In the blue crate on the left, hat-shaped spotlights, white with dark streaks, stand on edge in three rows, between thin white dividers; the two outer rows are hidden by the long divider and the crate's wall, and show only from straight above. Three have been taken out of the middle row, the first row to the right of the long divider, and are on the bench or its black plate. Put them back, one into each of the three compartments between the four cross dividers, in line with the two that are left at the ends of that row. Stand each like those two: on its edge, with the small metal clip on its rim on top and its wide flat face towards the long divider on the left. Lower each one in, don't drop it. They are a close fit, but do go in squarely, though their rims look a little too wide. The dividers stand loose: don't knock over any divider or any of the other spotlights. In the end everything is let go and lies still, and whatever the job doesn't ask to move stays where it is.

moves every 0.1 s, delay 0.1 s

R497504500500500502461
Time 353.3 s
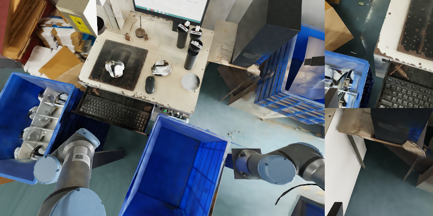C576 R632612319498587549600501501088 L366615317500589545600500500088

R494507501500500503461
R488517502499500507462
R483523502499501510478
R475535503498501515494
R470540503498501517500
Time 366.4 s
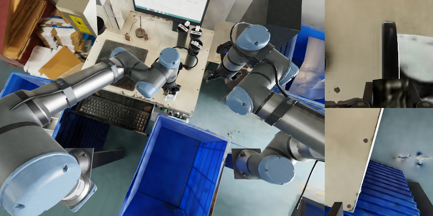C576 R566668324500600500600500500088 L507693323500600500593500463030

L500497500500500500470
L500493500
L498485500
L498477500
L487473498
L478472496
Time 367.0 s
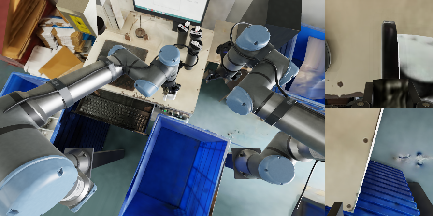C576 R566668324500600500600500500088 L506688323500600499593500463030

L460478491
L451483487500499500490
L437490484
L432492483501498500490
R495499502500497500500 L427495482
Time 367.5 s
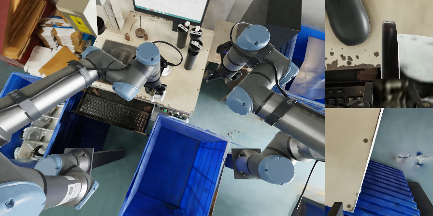C576 R566668324500600500600500500088 L486680318500600499593500464030

R491499504500494500500 L428495482
R479498508500487500500 L428495483500499500490
R471499511500482500500 L428495482
R457498516500473500500 L428495482500498500490
R449498520501468500500 L427495481
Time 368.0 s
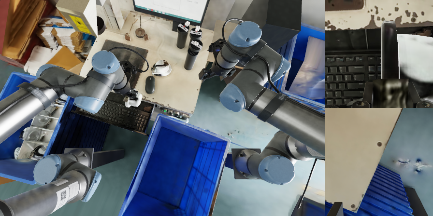C576 R558668328499600500599500517088 L453678309500600500594500466030

R442497522501464501500 L428495482500498500490
R441497523501463501500 L428496481
R441498524500462501500 L428496482
R442500524500462500500 L428496481501499500490
R446505528500462500500 L428496481
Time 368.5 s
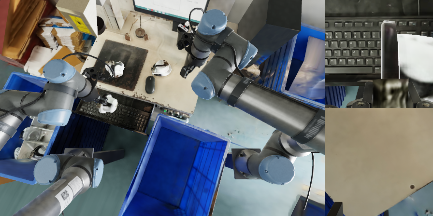C576 R533666338498600501573501568088 L420676301500600499595500468030

R450509531500462501500 L428496481500498500490
R456517537500462501500 L428496482
R460522540500462501500 L428496481500498500490
R465526543501463500500 L428497481
R468527543501464501500 L428497481500498500490
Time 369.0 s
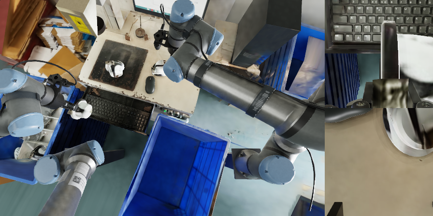C576 R512673354497600500522501598088 L387675292500600500596500471030

R474524537501470501500 L428497481
R479520531500475500500 L428496481
R485513520500483500500 L428496481500499500490
R490510514500488500500 L428496481
R496505506500495500500 L429502482500498500490
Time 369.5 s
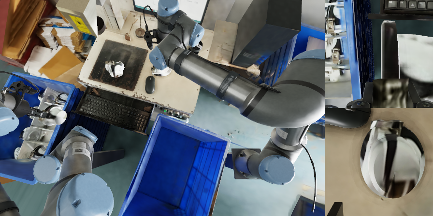C576 R502681368496600499480500598088 L354673283500600500596500473030

R497502503 L431507482
L434518483500498500490
L435524483
L439535484500498500490
L441541484
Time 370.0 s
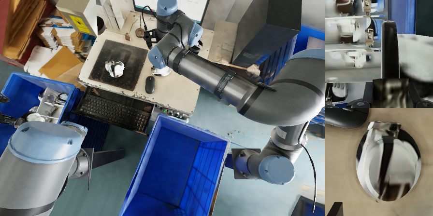C576 R501682370496600499477500597088 L323680276500600500597500475030

L443546485
L442546485500499500490
L443546485
L442545485500498500490
L447548486
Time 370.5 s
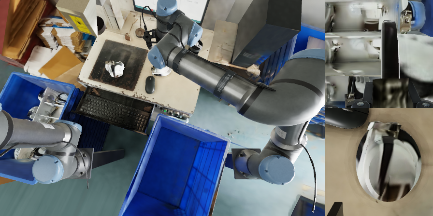C576 R501682370496600499477500597088 L296700269500600500597500477030

L452552487
L462557490
L467560492500499501490
L478555494
L484549495
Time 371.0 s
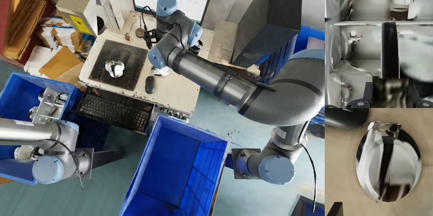C576 R501682370496600499477500597088 L278725264500600500598500479030

L492533497
L494524498
L497509499
L498504500
hold
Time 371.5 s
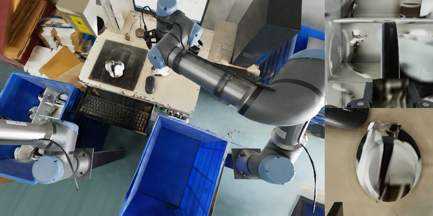C576 R501682370496600499477500597088 L274738263500600500598500479030

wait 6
R500506500500501500500 L500502499
R499512500500502500500 L500505499
R498525500500505500500 L500512499
R497535500500506500500 L501519499
R498540500500506500500 L502526498
R498539500499505500500 L502530498
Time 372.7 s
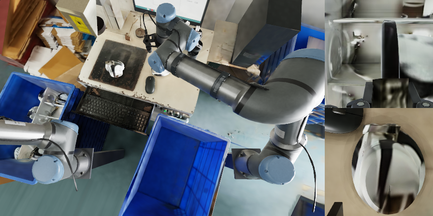C576 R500691370496600500483500599088 L274742263499600500598501479030

R499533500499503500500 L502533499
R499528500 L501534499
R500523500 L500534499
R500521500 L501534499
R500515500 L501533500
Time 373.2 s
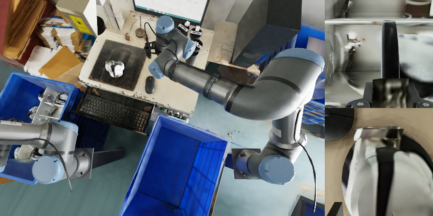C576 R499705370496600499487501599088 L274757262499600500598501479030

R500510500 L501533500
R501505499500500500460 L500529500
R501503499500500500460 L501526500
R501502499500500500460 L501519500
R500497500500500500460 L501515500
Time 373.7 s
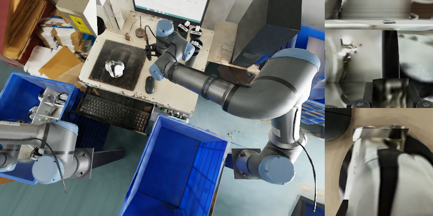C576 R499708370496600499487501599075 L274770262499600500598501479030

R500497500500500500460 L500509500
R500497500500500500460 L500506500
R500498500 L501503500500500499523
R499498500 L501502500500500499523
R499498500 L501502500500500499523
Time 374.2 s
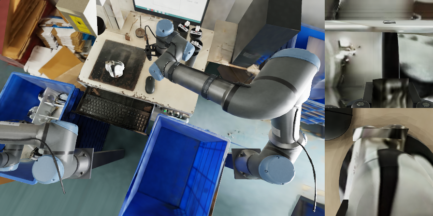C576 R499708370496600499487501599075 L274773262500600499598500479033

R500497500 L501501500500500500517
R500497501
R500498501 L502501500
R500498500 L502501500
L502501500
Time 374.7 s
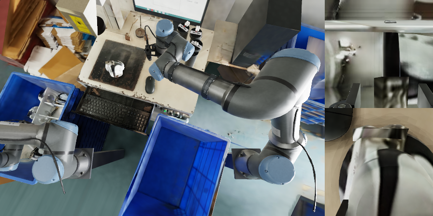C576 R499708370496600499487501599075 L274773262500600499598500479053

hold
R500498501
R500498501
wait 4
R500495500 L500496500
R500491500 L500491500
R500482500 L500477500
R500475500 L499466500
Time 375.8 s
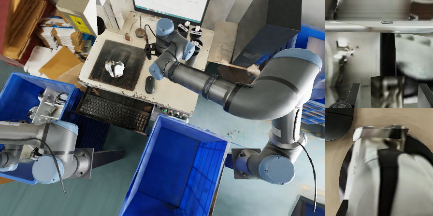C576 R499706370496600499487501599075 L275771262500600499598500479053

R497466497500500502490 L498449500
R493462494500501503490 L498440500
R482464484501502509490 L499429500
R472468476501502513490 L500426500
R459477462501503520490 L505425502
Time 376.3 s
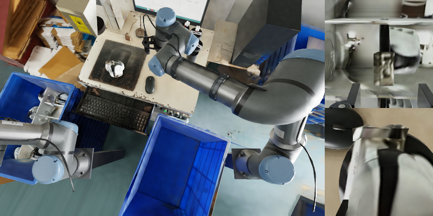C576 R495691366489599500488499599075 L275747262500600499598500479053

R450481455500504523490 L510428505
R444486448500505526490 L522434510
R442486448501505527490 L530438514
R442487446501505528490 L542444519
R442487446501504528490 L548447522
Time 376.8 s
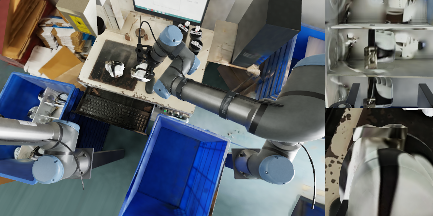C576 R472682346452588504496494600075 L283716267500600500598500479053

R440487450501504528490 L553449524
R438488454501504528490 L553449524
R434493463500505528490 L553449524
R432495469500505527490 L553450523
R426497477500505527490 L553449524
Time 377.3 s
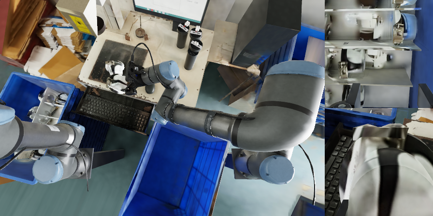C576 R443676326419558510507493600075 L307693277500600499598500479053

R424496481501504527490 L553449524
R424497485501504527490 L554450525501499500500
R425497486501505527490 L555452525
R435499487500504524490 L557454526
R445500489500503520490 L558455527
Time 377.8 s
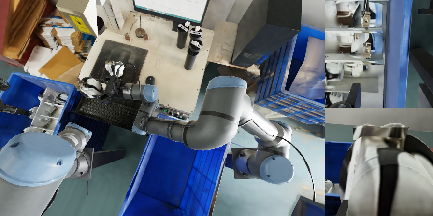C576 R409673318403518517517496599075 L332671289501600500598499480053

R464501492500502513490 L559455527
R475502495500502508490 L559455527
R490503497500501503490 L560459527
R495503499 L560463527
R500503499 L562472528
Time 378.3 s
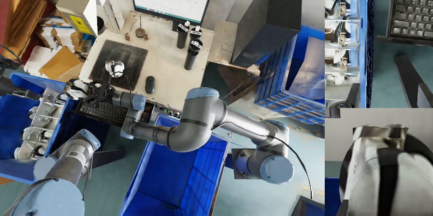C576 R395672315402501520520499598075 L360652301500600500598500480053

R500503499 L563477528
R500503499 L557487525
R500503499 L549492522
R500503499 L533497515
R500503499 L523497511
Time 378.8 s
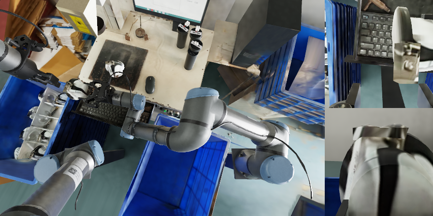C576 R395672315402501520520499598075 L385644313500600500598500480053

R500502500 L510498505
L504498502
hold
hold
hold
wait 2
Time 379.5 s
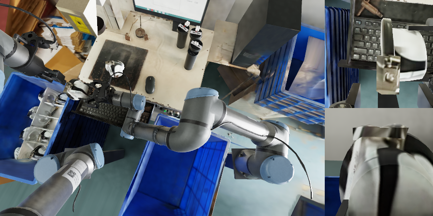C576 R395673315402501520520499598075 L389644314500600500598500480053

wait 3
L500505501
L501510501
L501520501
L502526501499500499500
L502529501
L502529501
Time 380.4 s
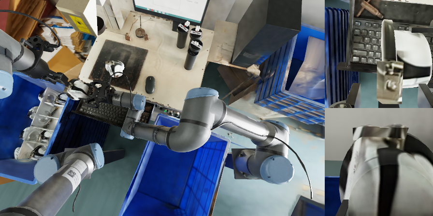C576 R395673315402501520520499598075 L389650315500600500598500480053

L502523500
L501518500
L501511500
L501508500
L501505500500500499460
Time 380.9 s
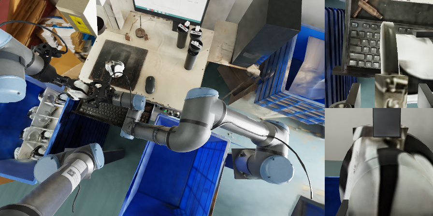C576 R395673315402501520520499598075 L390658315501600500598499480053

L501503500500500499460
L501502500500500500460
L501501500499500500463
L500501500499500500471
L500501500500500500471
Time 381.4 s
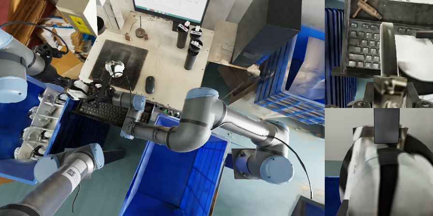C576 R395673315402501520520499598075 L390659315501600500598499480029

L500501500500500500471
hold
hold
hold
hold
R500500499500500500514
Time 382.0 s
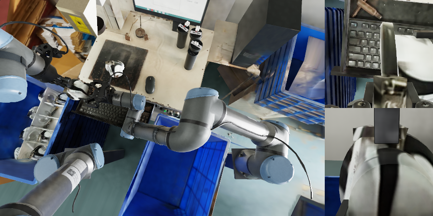C576 R395673315402501520520499598075 L390659315501600499598499480029

R500500499500500501514
R502500499500500501514 L498500500
R504500499500500500508 L495500501
R511502498 L486501502
R515499497 L480501503
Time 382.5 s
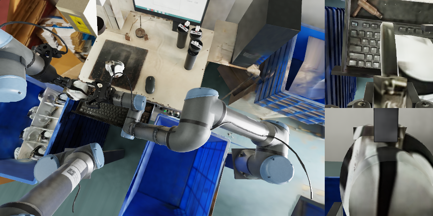C576 R396673315402501520520499598088 L389660315501600499598499480029

R523500500499505499500 L465504504
R528501504498510498500 L456507503
R533503511496518496500 L442512500
R535505514495521495500 L437515498
R537509520493528493500 L429518496
